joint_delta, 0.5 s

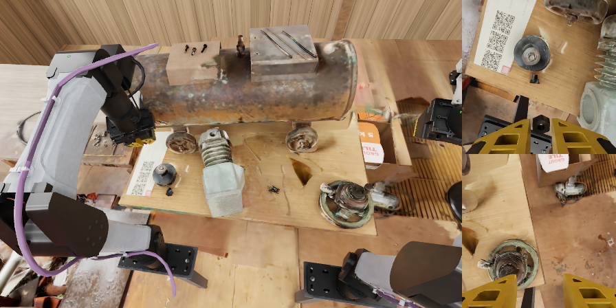R joints -24 77 96 -84 -5 -12, 254 -350 297, 43 -10 -90, -20 -98 1, 29. L joints 7 78 86 -89 -1 -18, 231 281 232, 14 4 -99, 41 -91 3, 11. Camera -90 -20 694, 54 14 -83, 14 -99 -7

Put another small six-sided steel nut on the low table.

R500500500500500500499 L696509476570509627496
